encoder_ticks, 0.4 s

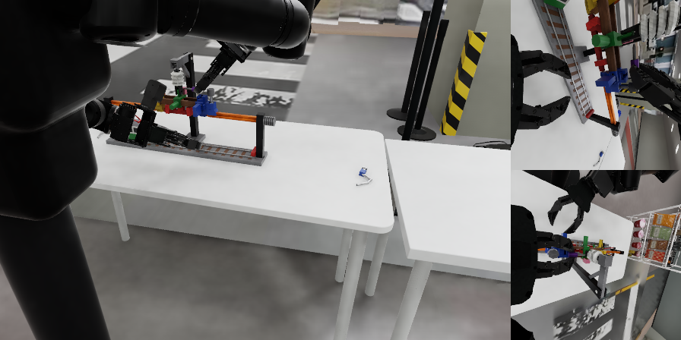R joints -73 -41 82 -76 -34 15 52, 599 -80 221, 19 67 -71, 98 -6 21, 14. L joints -31 22 -69 -92 56 19 36, 518 -84 75, 75 -42 -50, -49 -87 0, 44. Camera -420 -484 559, 84 19 -50, 22 -98 1
1223,1577,2981,1184,1665,2223,2643,14,1698,2294,1260,1000,2682,2270,2459,44

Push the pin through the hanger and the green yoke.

1230,1581,2983,1186,1666,2219,2637,0,1696,2294,1258,1000,2682,2270,2458,44
